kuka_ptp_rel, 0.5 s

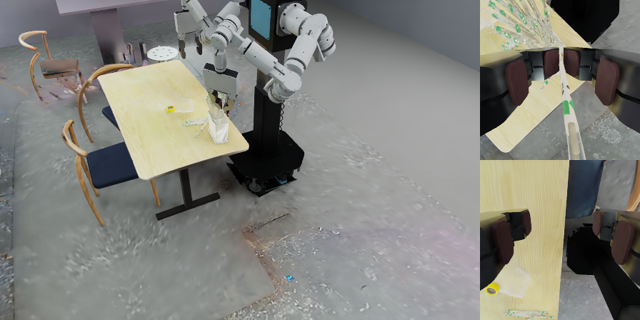R joints 152 -109 -63 -99 121 -142 -143, 353 -433 169, -1 0 -100, -100 -2 1, 101. L joints -150 -58 129 -95 -87 113 81, 458 322 234, -17 -36 -92, -69 71 -15, 15. Camera 1020 1642 1186, -33 -66 -67, -90 44 0

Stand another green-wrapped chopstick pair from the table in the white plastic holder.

L: PTP_REL {A1 -0.48, A2 -4.13, A3 2.11, A4 -0.34, A5 4.73, A6 2.14, A7 -24.42}
L: GRIP(14.3)
